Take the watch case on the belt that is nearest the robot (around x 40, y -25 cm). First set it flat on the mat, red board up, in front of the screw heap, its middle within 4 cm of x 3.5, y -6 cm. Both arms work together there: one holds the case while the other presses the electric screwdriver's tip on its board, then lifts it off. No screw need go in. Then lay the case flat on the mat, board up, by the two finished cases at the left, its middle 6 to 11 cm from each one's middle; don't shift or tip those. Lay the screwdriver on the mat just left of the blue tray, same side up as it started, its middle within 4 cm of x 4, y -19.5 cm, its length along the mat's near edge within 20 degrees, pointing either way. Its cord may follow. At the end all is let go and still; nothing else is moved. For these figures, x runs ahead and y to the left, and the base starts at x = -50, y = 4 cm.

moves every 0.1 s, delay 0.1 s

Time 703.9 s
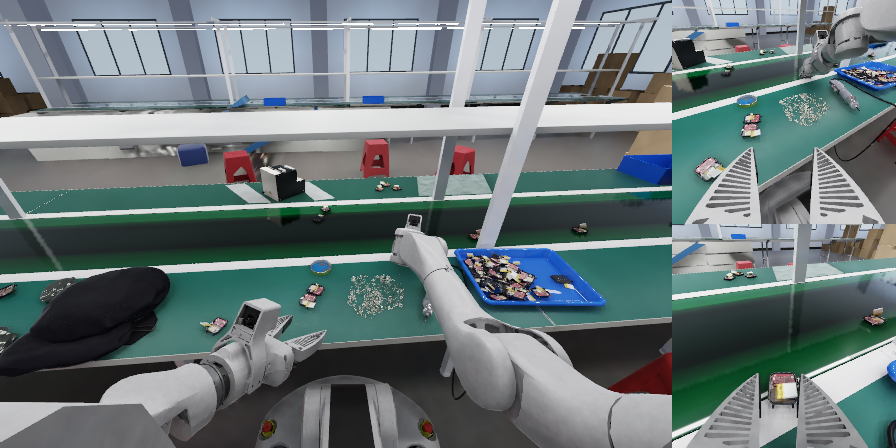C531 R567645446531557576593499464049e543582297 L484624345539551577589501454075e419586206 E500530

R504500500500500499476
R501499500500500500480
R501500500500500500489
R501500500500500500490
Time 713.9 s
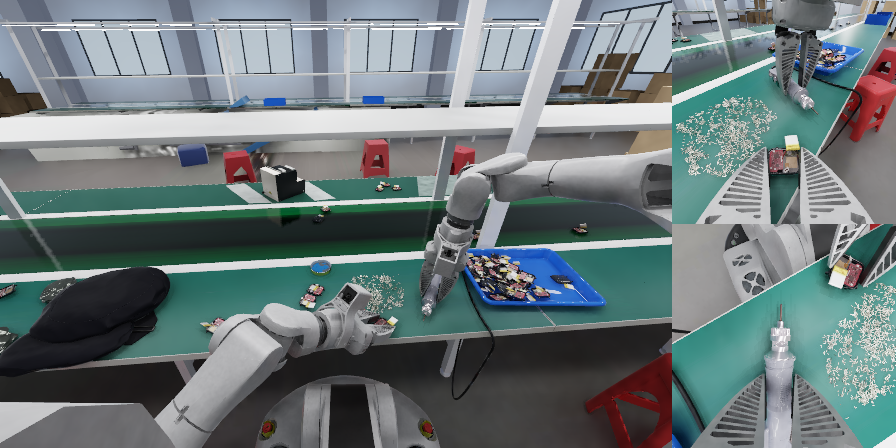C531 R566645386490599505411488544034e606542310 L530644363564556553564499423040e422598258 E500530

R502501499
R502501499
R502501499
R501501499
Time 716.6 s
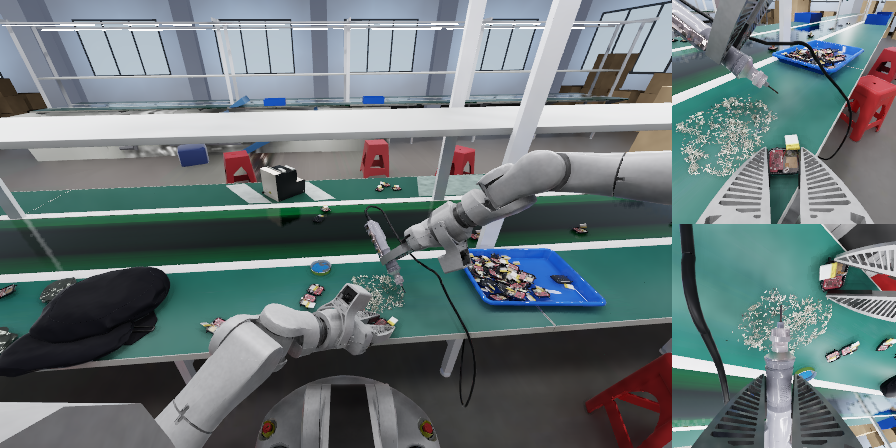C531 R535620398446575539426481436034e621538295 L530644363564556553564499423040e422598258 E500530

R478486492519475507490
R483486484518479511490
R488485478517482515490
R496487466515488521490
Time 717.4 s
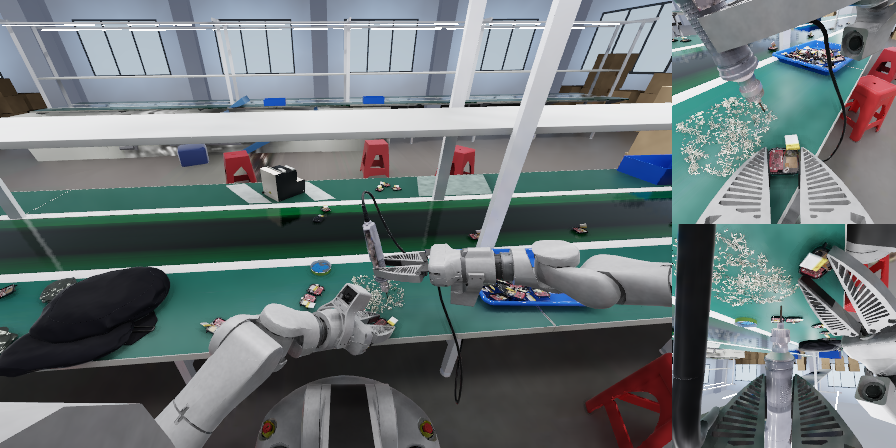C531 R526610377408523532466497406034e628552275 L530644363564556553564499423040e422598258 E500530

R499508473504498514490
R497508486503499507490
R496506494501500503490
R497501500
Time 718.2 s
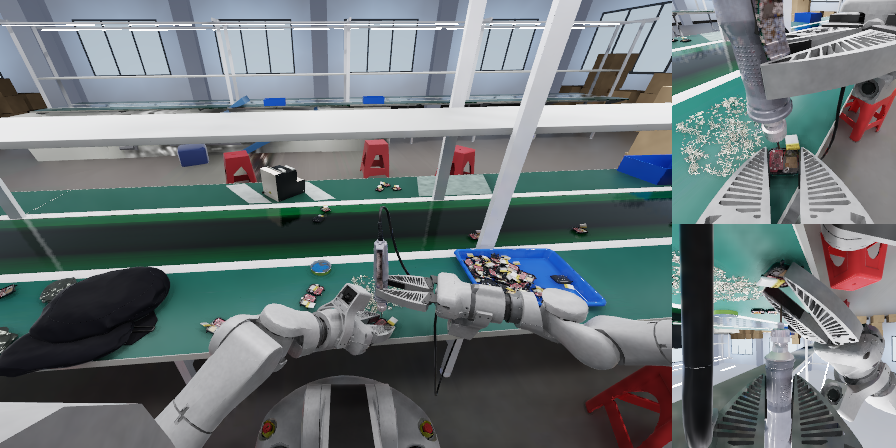C530 R525614367405507530469497405034e625561273 L530644363564556553564499423040e422598258 E500530

R500496502
R500498502
R500498501
hold
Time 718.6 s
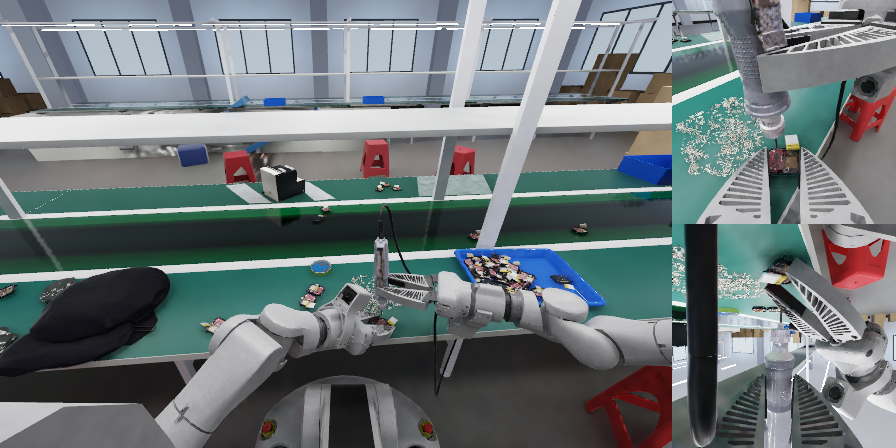C530 R525613367405506531469497405034e625561273 L530644363564556553564499423040e422598258 E500530

hold
R500503500
R500507500
R500514499
R499518498
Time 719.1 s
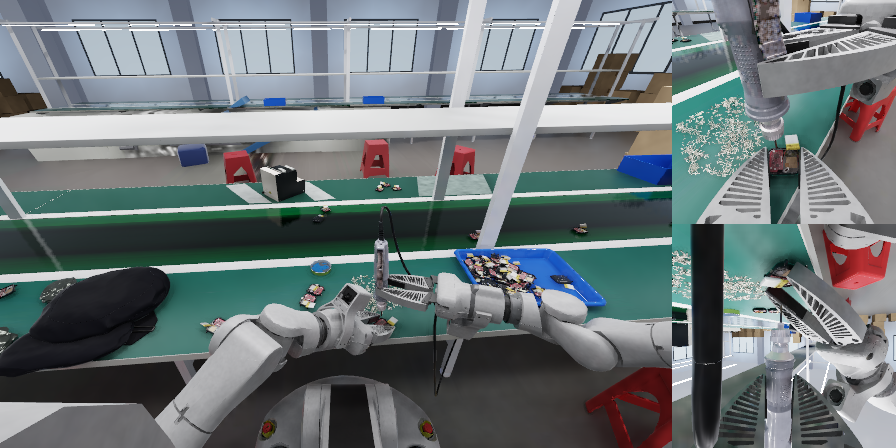C530 R526615367405506531469497405034e624562273 L530644363564556553564499423040e422598258 E500530

R499517498
R499513498
R499509499
R499508499
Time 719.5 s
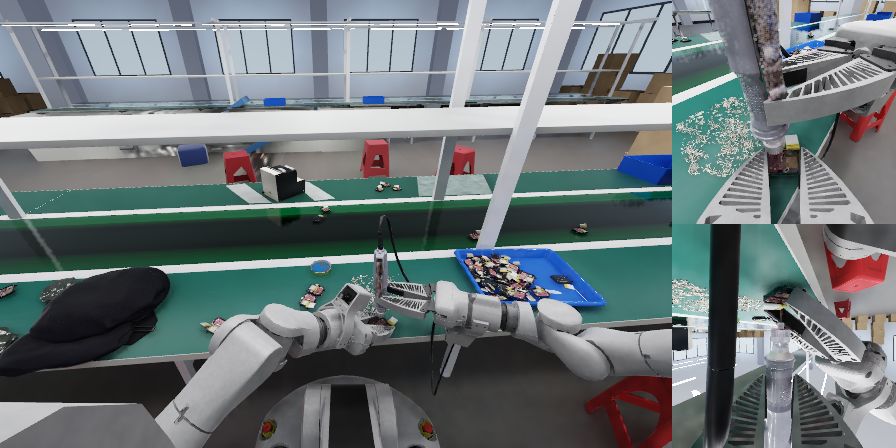C530 R526621367405506531469497405034e622565274 L530644363564556553564499423040e422598258 E500530

R500506500
R500506500
R500506500
R501506500
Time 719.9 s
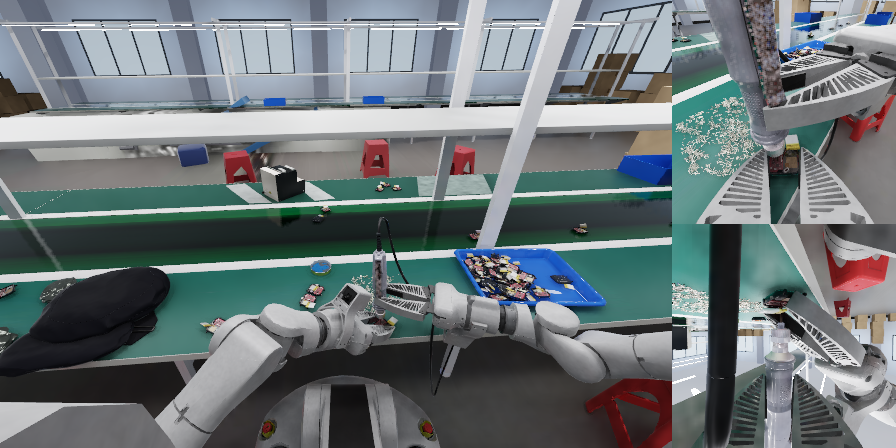C530 R525621367405505531469498405034e621567275 L530644363564556553564499423040e422598258 E500530

R501506500
R501505499
R502505499
R502505500
R501505500
R501505499
R501505499
R501505500
R501504500
R501504499
R501505499
R501505499
R501501499
R501498499
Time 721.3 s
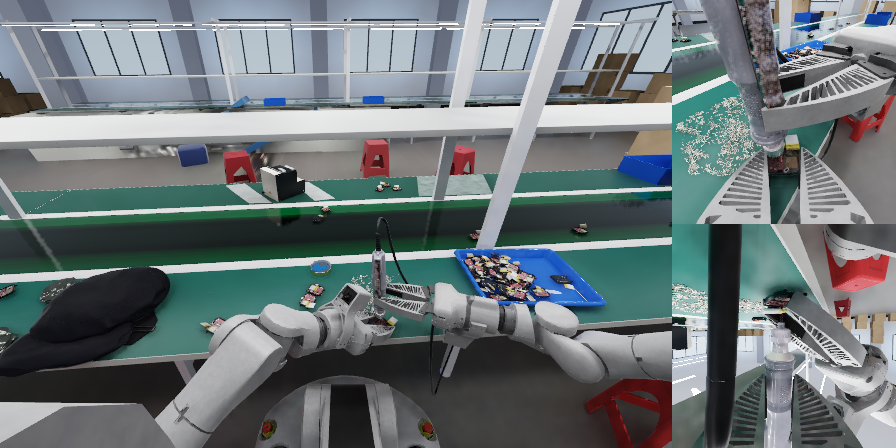C530 R525621367405505531469497405034e621567275 L530644363564556553564499423040e422598258 E500530

R501489499
R500480499
R500473503499502501490
R501472506496505501490
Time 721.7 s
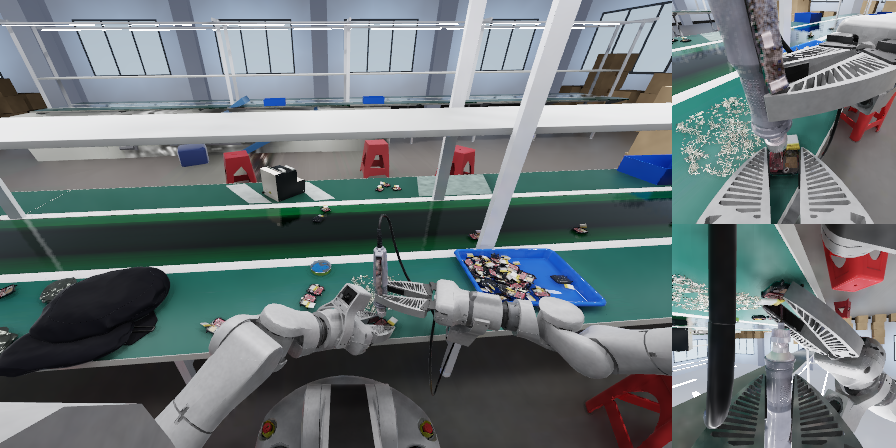C530 R526618367405507532468496405034e624563273 L530644363564556553564499423040e422598258 E500530

R502479509491510501490 L498496499
R504484513487514502490 L495492498
R506491515483517503490 L489485496
R508495517481520503490 L484480493
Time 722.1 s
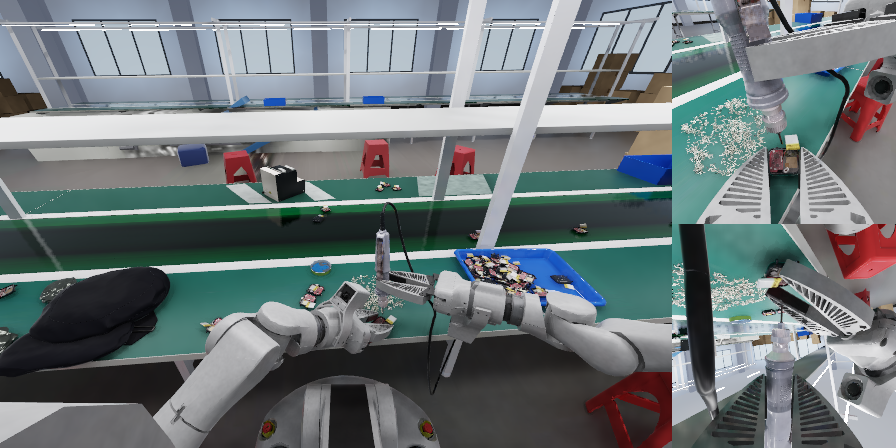C530 R527613372412511546453481414034e629555267 L529642363564556553564500423040e421597257 E500530

R509498515480520503490 L473480495
R509499513480520503490 L463483499500499500490
R510501512480520503490 L450489506500497500490
R510502510480520503490 L444494509499497500490
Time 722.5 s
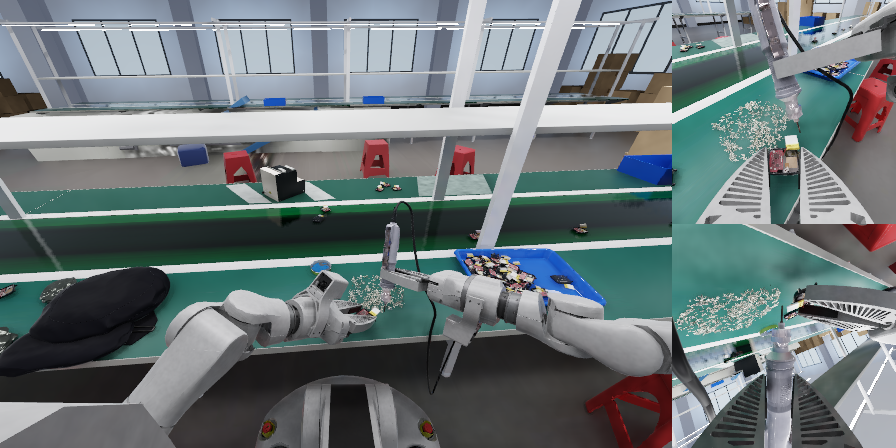C530 R533615378428525565431457441034e633548260 L515634364563556554566500424040e414594254 E500530

R509501509480520503490 L440498511499497500490
R509501509481520503490 L438500513500497500490
R509496511482520503490 L437501514500497500490
R508497509482520504490 L438501514499497500490
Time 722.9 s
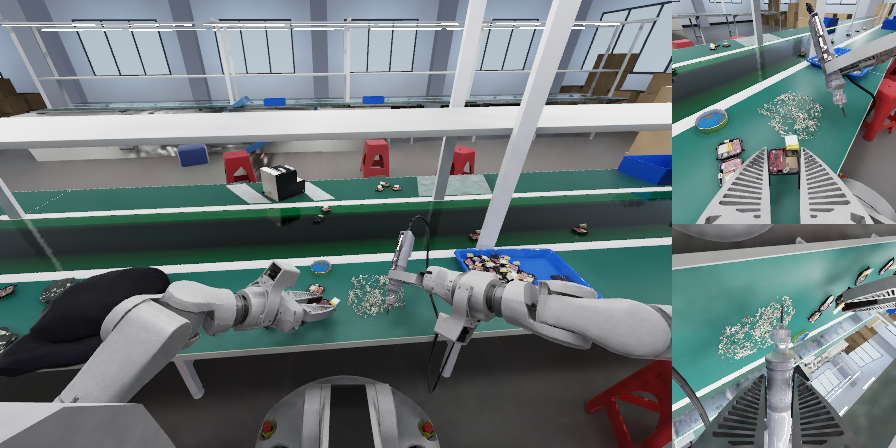C530 R540620381450545574421442481034e633545260 L490632370560555558569500428040e405588248 E500530

R507500505482520504490 L438500514499497500490
R508499505483520503490 L437499515500496500490
R508499504482520503490 L438500515500496500490
R507500503482520504490 L440501515500497500490
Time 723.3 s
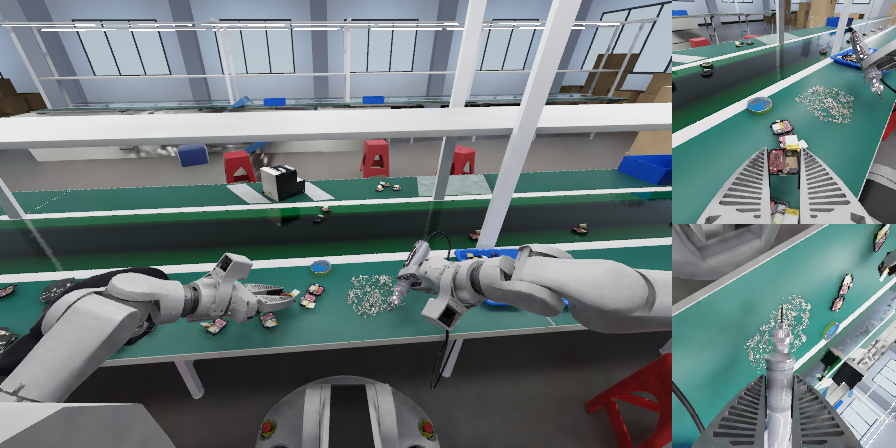C530 R546625381470565569423440523034e632544268 L464632376557556561573500432040e398582245 E500530

R507499501483520503490 L447507514
R508501499482520503490 L455510515500498500490
R509502498482521503490 L468515513
R509502497482521502490 L478517511
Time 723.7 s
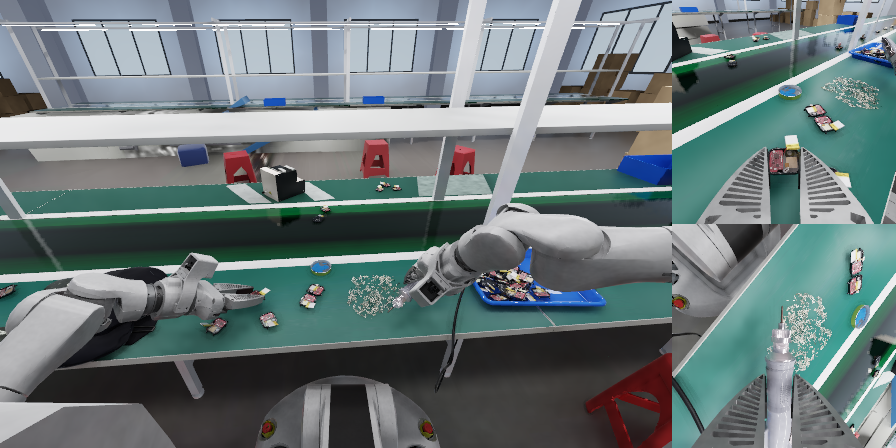C530 R550629377485583554438450560034e628544281 L445636381555556562575499434040e394579246 E500530

R508502494482521502490 L488517507
R507501493482522503490 L493514505
R506502492482521503490 L498509503
R505503491482520502490 L500506502
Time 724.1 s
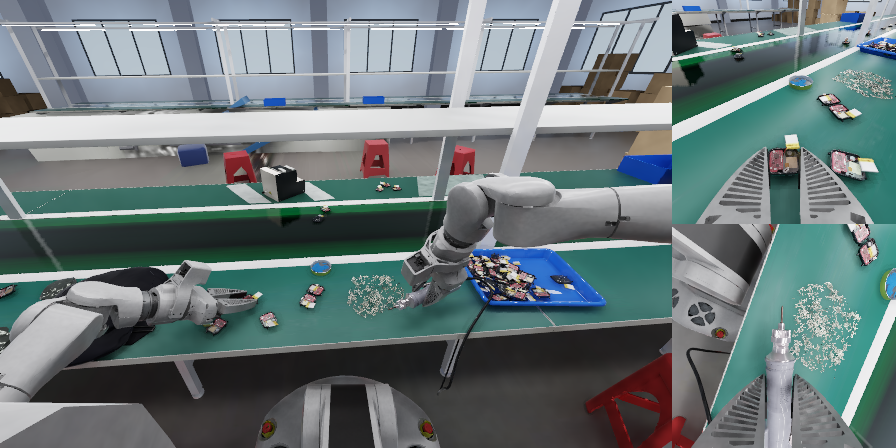C530 R554632372495595531462470587034e621543294 L439643384554556562576499435040e395579248 E500530

R501508493486516501490 L501502502
R498513495489513501490 L501501502
R495519496494508501490e488497513
R494523499497504501490e491497510
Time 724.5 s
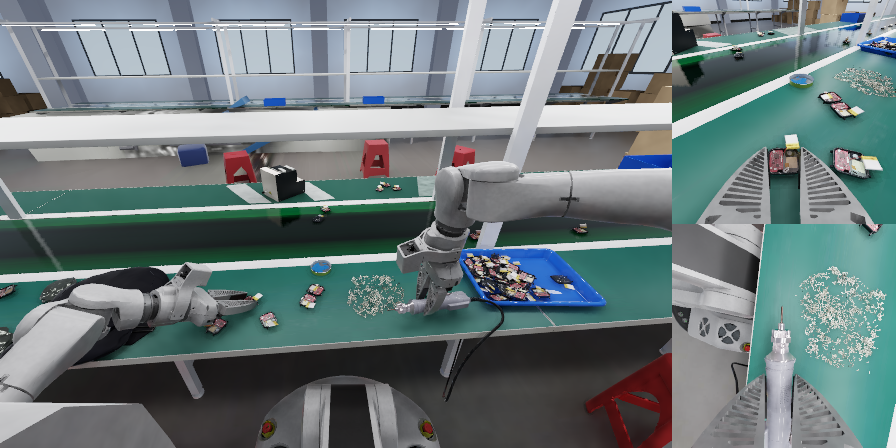C530 R555637368498599512482488598034e614544302 L439644384554556563576499435040e395579249 E500530

R496515504
R497510507
R498509501
R499506500
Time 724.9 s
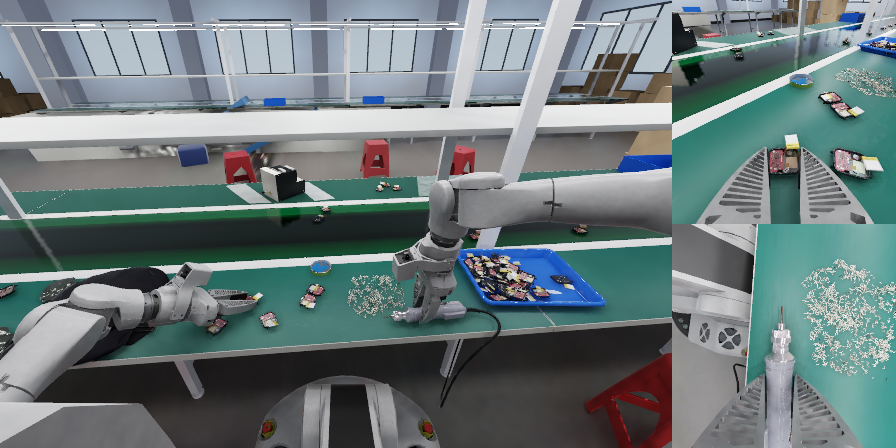C530 R554643368497599511484489598033e612544304 L440644384554556563576500435040e395579249 E500530

R499503500e499493503
R499502501e499491504
R499499502
hold
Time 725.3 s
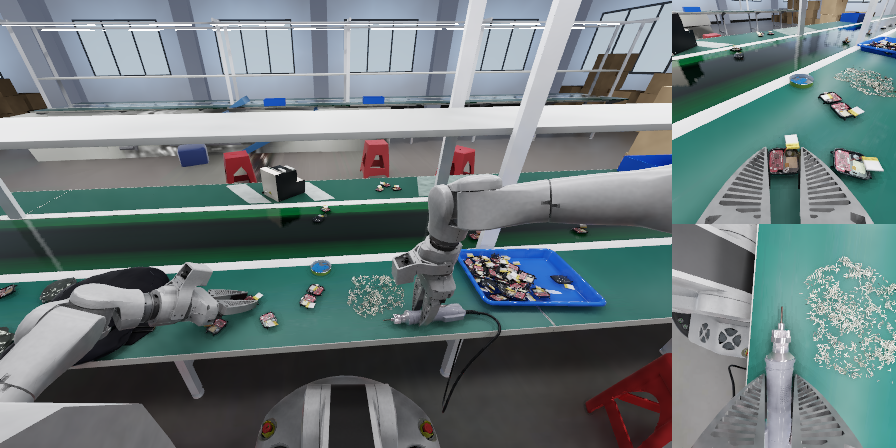C530 R554644368497599510484489598034e612542305 L440644384554556563576500435040e395579249 E500530

hold
hold
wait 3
R500499501501500500525 L500500500500500500525
R500499501501500500525 L500500500500500500525
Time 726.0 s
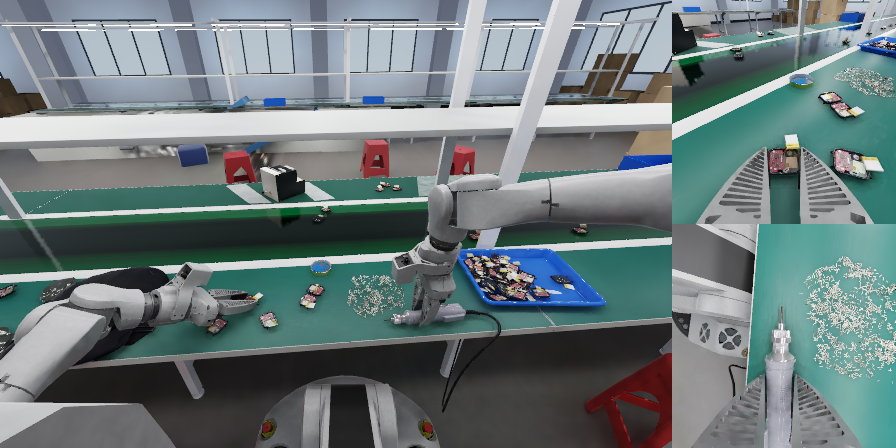C530 R553644368497599511484489598036e612542305 L440644384554556562576500435043e395579249 E500530

R500494500500500499520 L498493497500500500519
R502488499 L495486495
R501478498 L490471488
R502472497 L487460483
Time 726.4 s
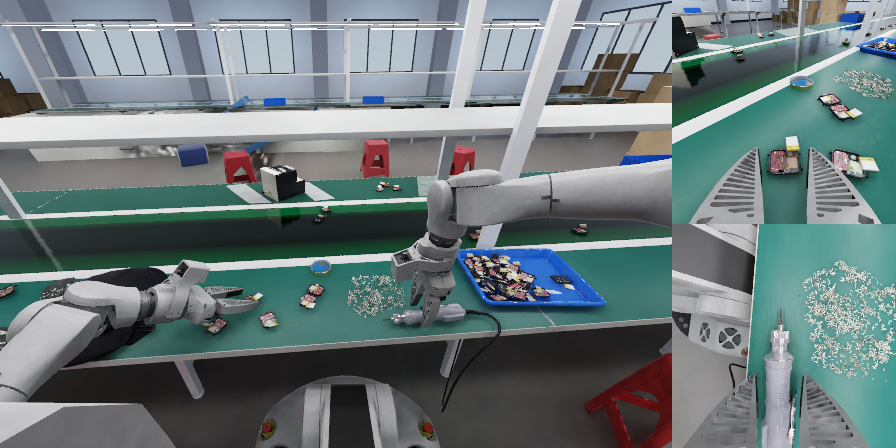C530 R553641368498599511484489598057e612540305 L438640383554556563576500435063e394578247 E500530

R503463497e508473499 L489464483
R504456496e509468498 L492472485
R504459501 L497485490
R504468500 L500495495
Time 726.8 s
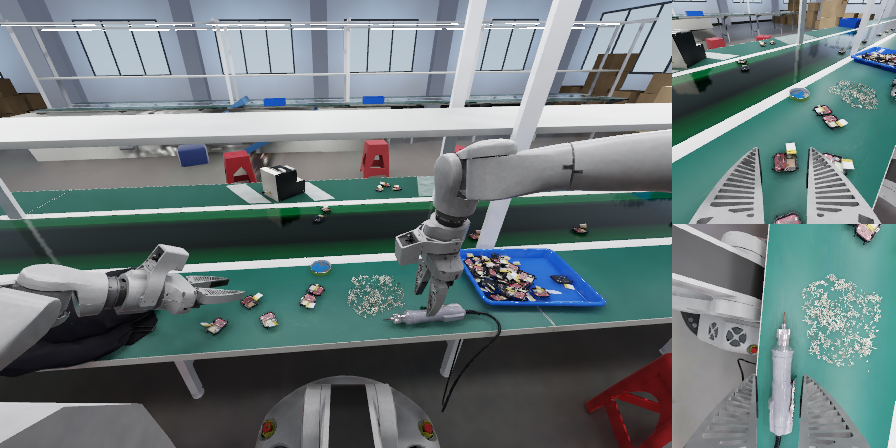C530 R554628366498599511484489598057e614532305 L433627378554556563576500435063e391574242 E500530

R503485498 L502499498
R501494499e502492499 L501498499
R501499498e501494499 L501498499
L501498499
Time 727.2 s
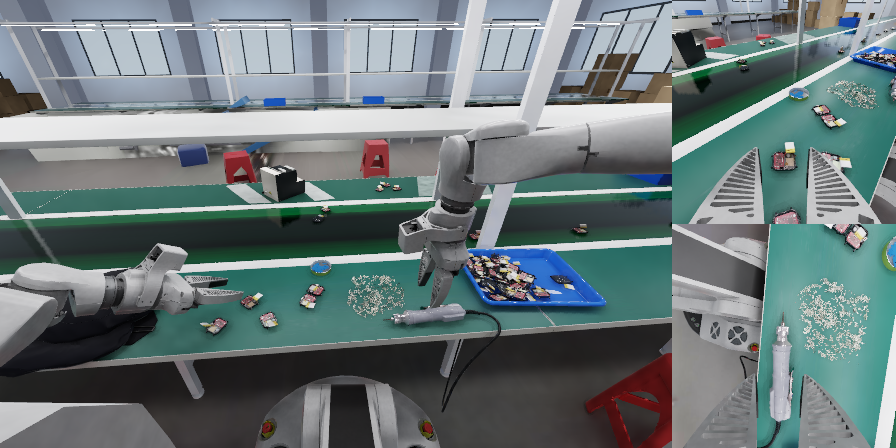C530 R555622366498599511484489598057e615528305 L433627377554556563576500435063e390573241 E500530

hold
hold
hold
hold
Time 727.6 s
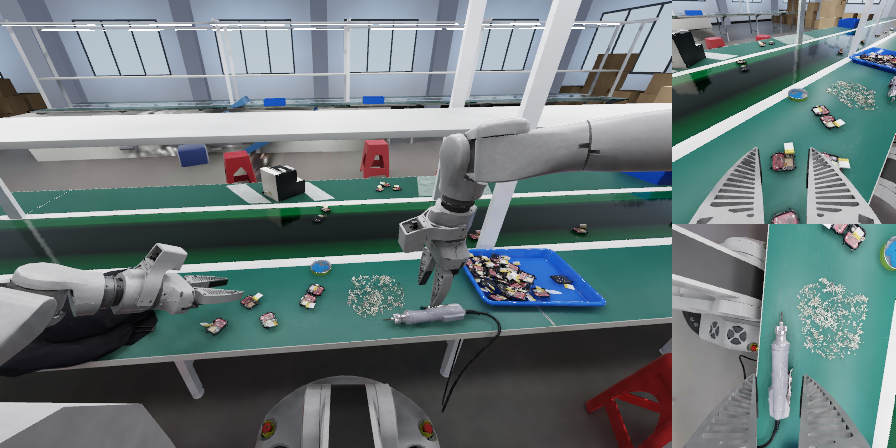C530 R555622366498599511484489598057e615527305 L433626377554556562576500435063e390573241 E500530

hold
hold
hold
hold
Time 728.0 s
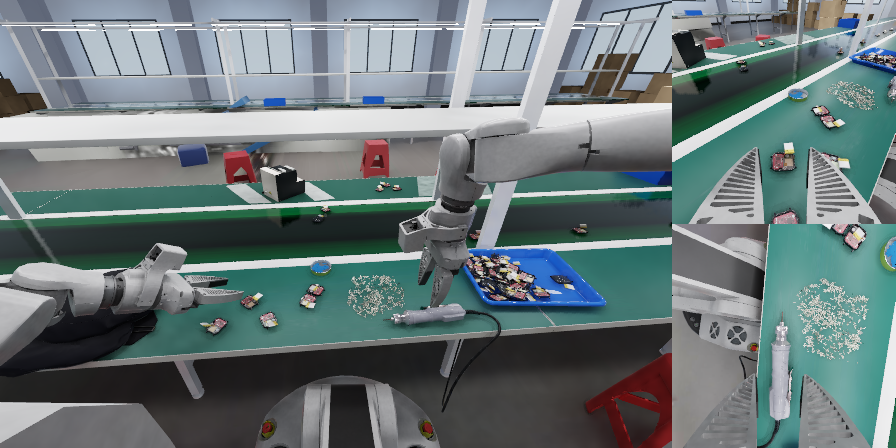C530 R555622366498599511484489598057e615527305 L433626377554556562576500435063e390573241 E500530

hold
hold
hold
hold
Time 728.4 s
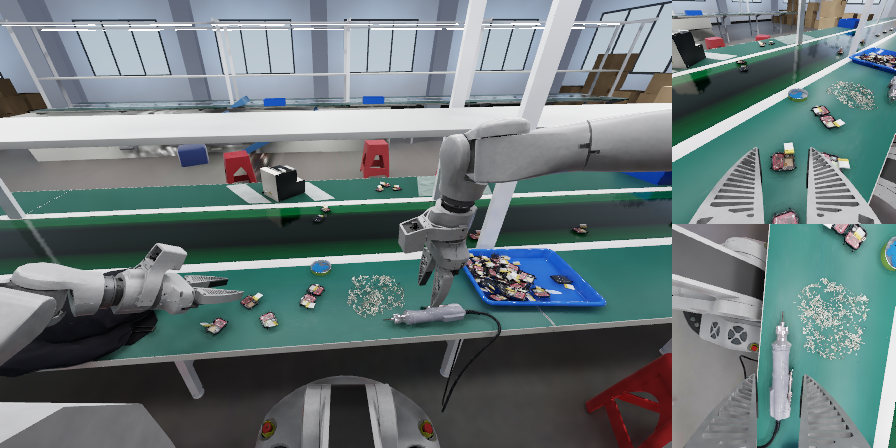C530 R555622366498599511484489598057e615527305 L433626377554556562576500435063e390573241 E500530

hold
hold
hold
hold
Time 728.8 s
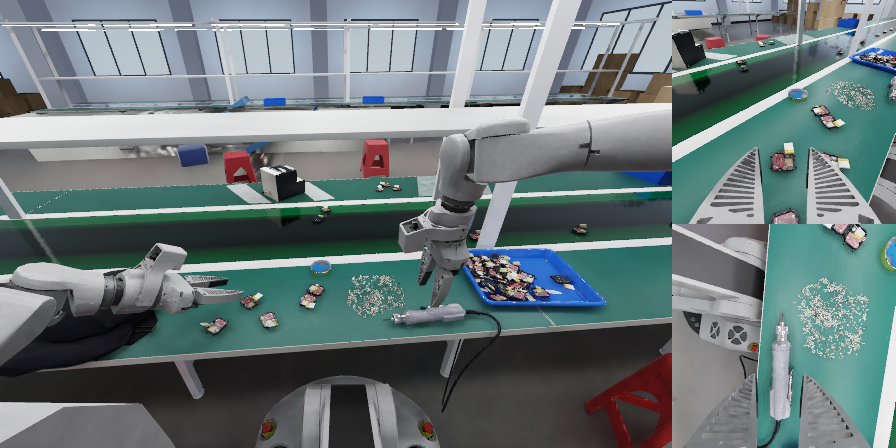C530 R555622366498599511484489598057e615527305 L433626377554556562576500435063e390573241 E500530

done
